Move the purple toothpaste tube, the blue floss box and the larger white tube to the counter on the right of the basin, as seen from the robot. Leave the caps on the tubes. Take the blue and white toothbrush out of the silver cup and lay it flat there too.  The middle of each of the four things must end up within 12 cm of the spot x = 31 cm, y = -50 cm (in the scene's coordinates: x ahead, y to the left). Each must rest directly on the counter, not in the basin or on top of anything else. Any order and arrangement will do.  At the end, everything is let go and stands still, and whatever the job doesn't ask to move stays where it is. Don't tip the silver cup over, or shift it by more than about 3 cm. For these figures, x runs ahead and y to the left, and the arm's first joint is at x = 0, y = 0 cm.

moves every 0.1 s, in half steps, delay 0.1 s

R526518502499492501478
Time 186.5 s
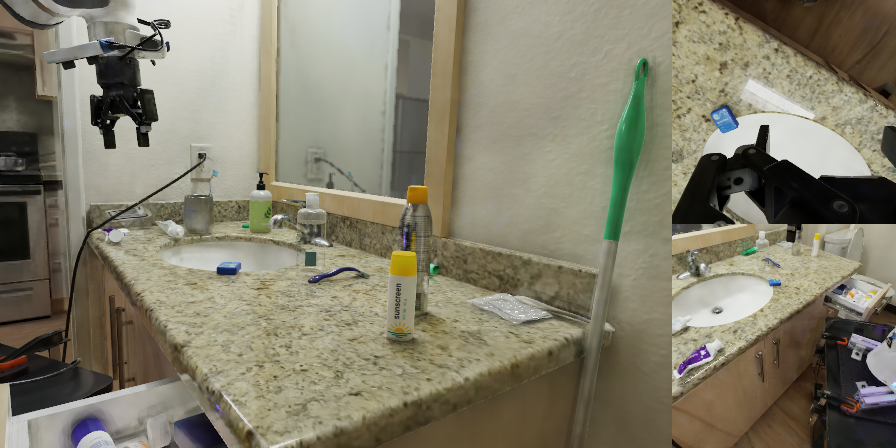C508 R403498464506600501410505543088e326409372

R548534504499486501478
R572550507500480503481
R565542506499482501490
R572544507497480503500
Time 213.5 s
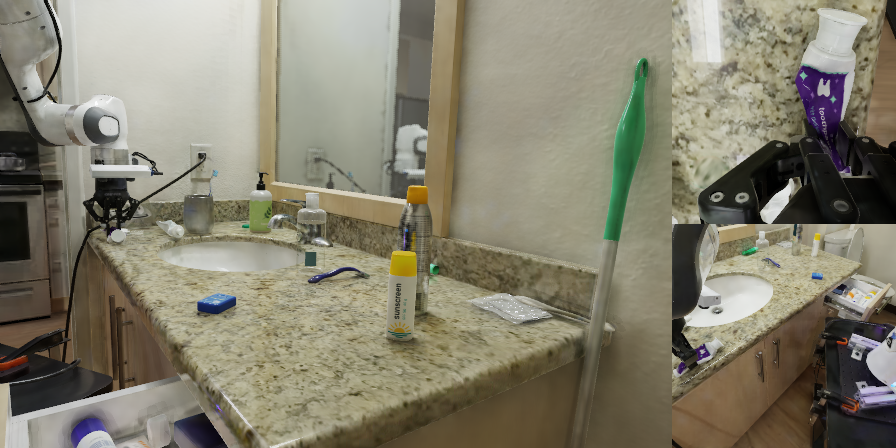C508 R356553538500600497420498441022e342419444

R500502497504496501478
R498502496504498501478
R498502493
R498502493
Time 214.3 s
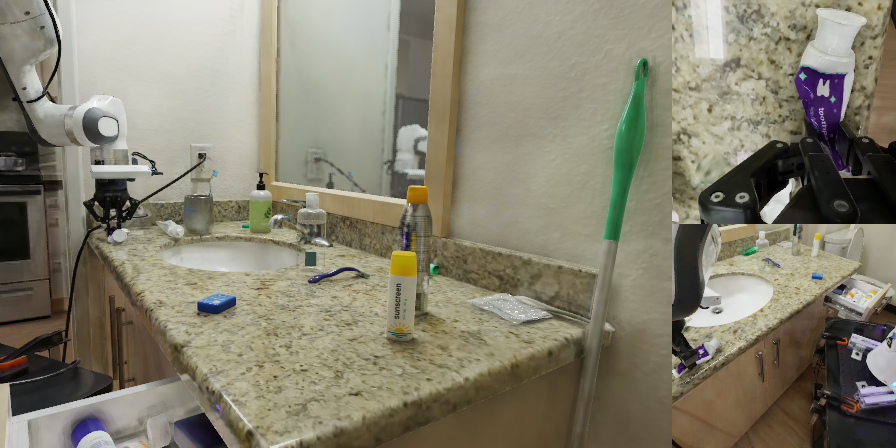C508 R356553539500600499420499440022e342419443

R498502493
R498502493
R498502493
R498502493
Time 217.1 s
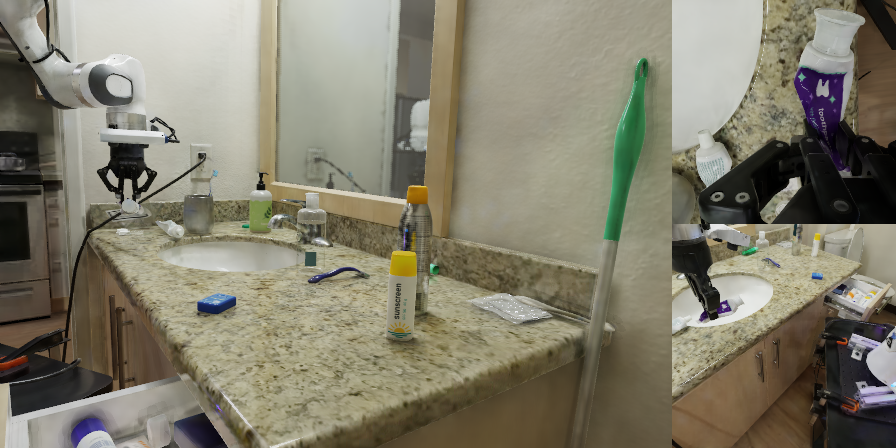C508 R376532520498600498410497456022e344409422

R565470462504520496490
R573472456504522496490
R561472466504518496490
R565472465504520496490
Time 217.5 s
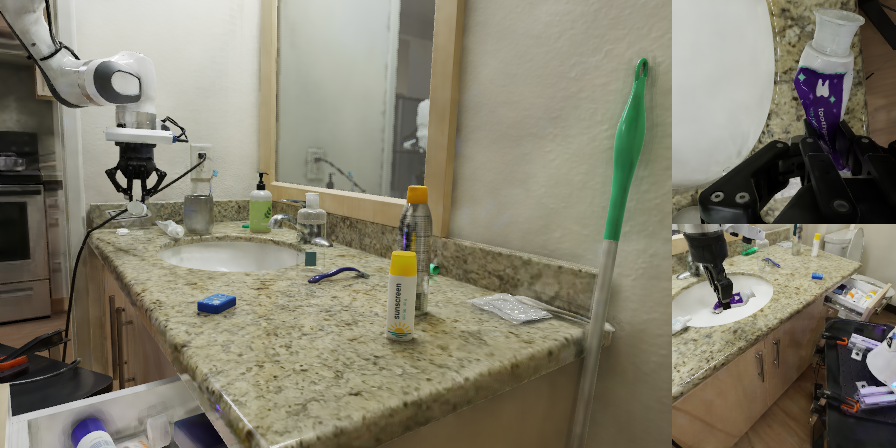C508 R386532512497600497407496465022e345407418

R569472463505520494490
R579472459505520494490
R568472468505518494490
R572472466505518494490
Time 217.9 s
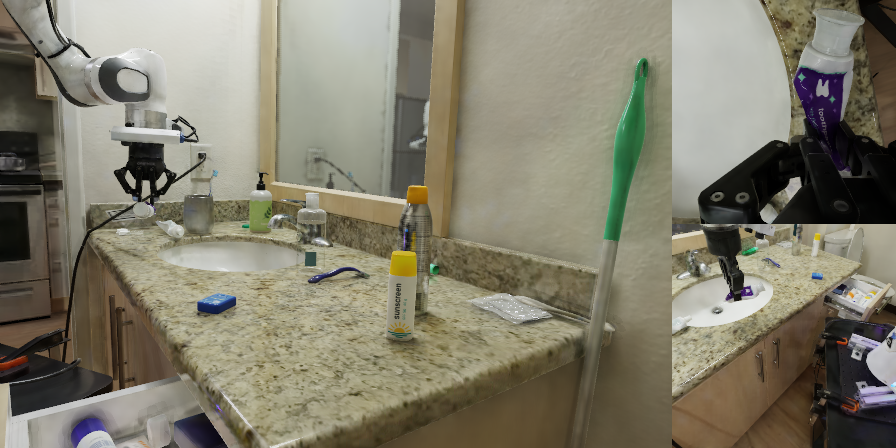C508 R393532505496600497404496472022e346407415

R574472465505516494490
R583474457504518493490
R571474467504514493490
R575474466505514491490
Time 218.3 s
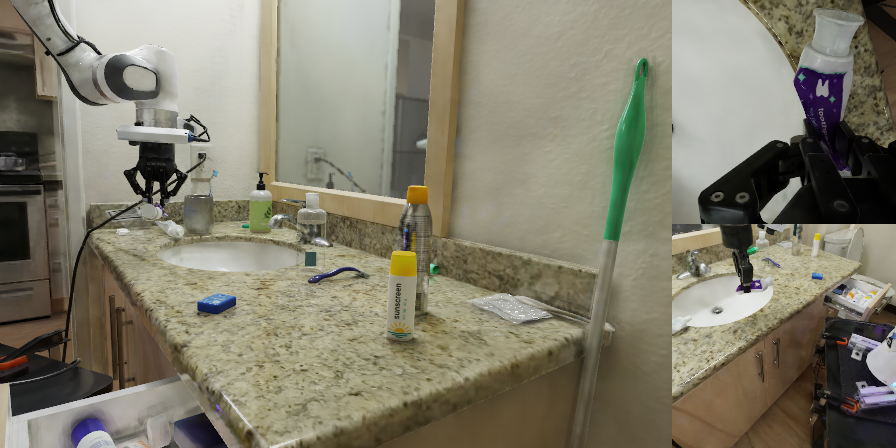C508 R403531497496600497402495482022e347406413

R578474463505514491490
R586474457504516493490
R575474466504512493490
R579474464502514491490
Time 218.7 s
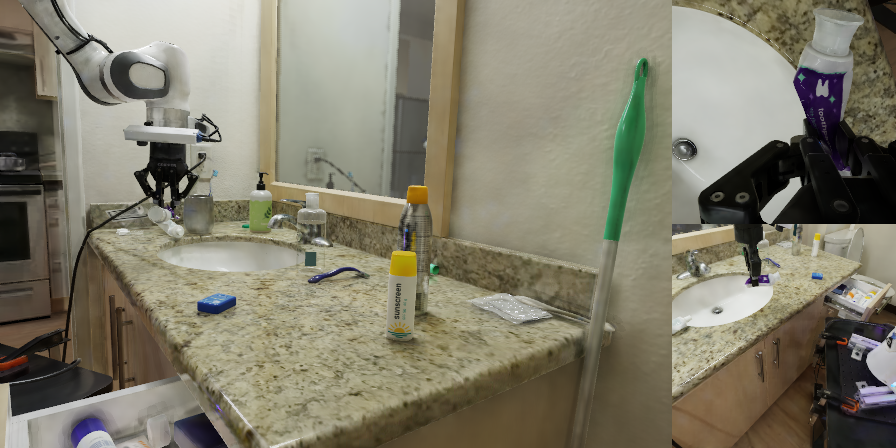C508 R413531489495600498401495490022e348406411

R581474463502514491490
R589474457502516491490
R578474466502514491490
R584472466502514491490
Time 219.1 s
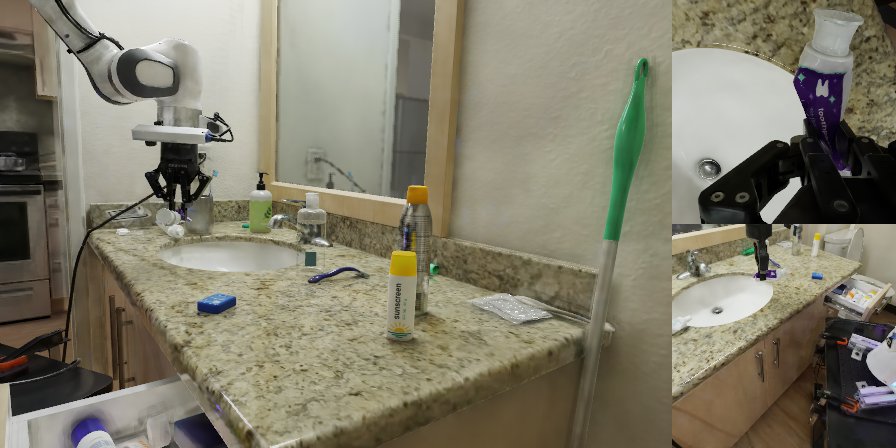C508 R420531483495600499400495497022e350406410

R588472464502514491490
R597472459502516491490
R585474470501512493490
R589476468500514492490
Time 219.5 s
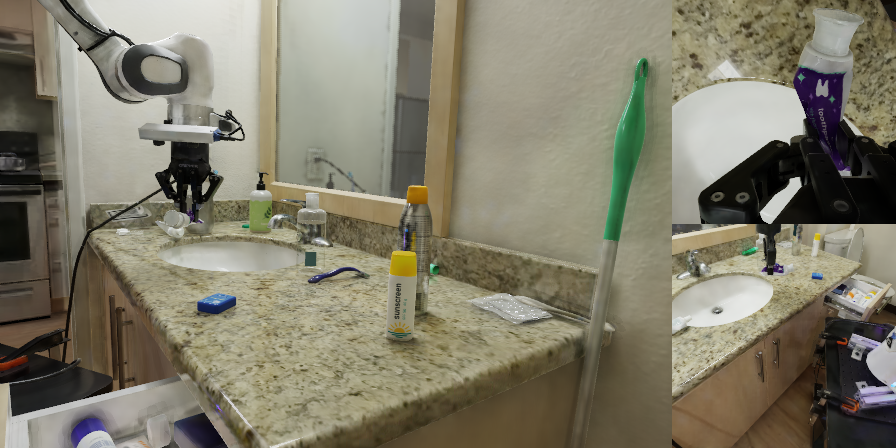C508 R430531474496600500400496506021e351406408

R593480467500516492490
R603482462498518493490
R592482471498514493490
R596484469500514494490
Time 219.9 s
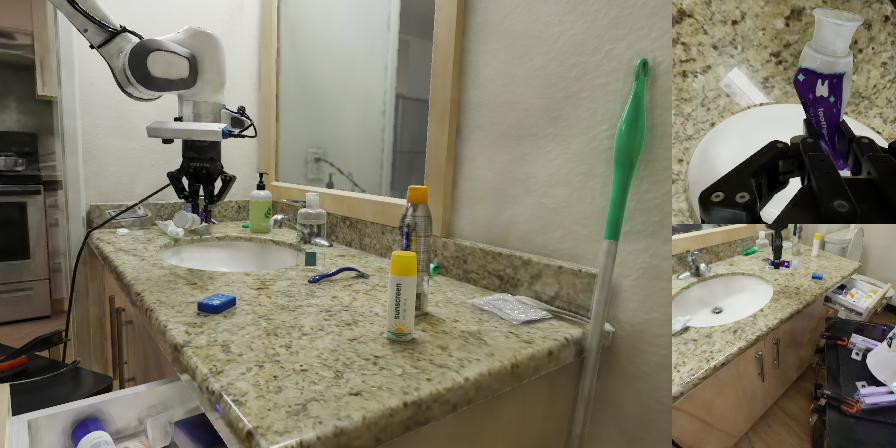C508 R439530466497600500401497514021e353407408

R598484468498516496490
R605484463498518496490
R592482471498514496490
R592486468498514496490
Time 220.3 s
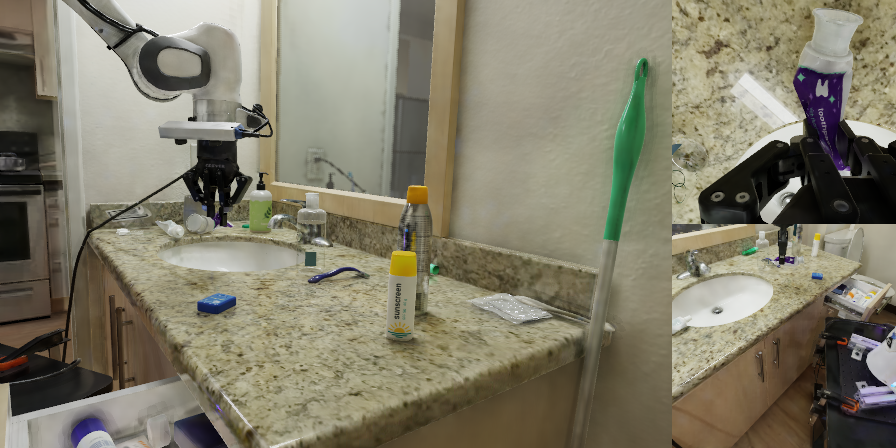C508 R447530460498600501402497521021e356407410

R595488465497516497490
R602490458497518497490
R588488467497514497490
R586502468497514497490
